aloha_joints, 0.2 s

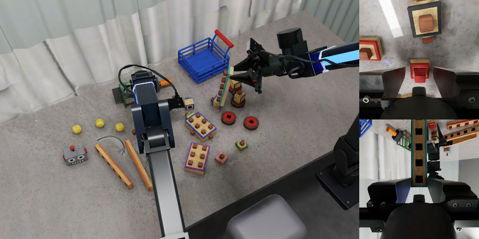R joints -4 91 43 11 -47 -32, 390 -156 257, 58 70 -41, -77 63 -2, 31. L joints -18 164 138 -61 15 86, 483 48 21, -7 -26 -96, 97 -25 0, 45. Camera -169 354 1037, 51 -29 -81, -51 -86 -1
[-0.306, 2.869, 2.417, -1.058, 0.266, 1.504, 0.54, -0.066, 1.591, 0.750, 0.197, -0.823, -0.553, 0.37]

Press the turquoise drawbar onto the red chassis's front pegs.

[-0.280, 2.808, 2.423, -1.153, 0.316, 1.530, 0.68, -0.010, 1.664, 0.782, 0.332, -0.884, -0.463, 0.00]
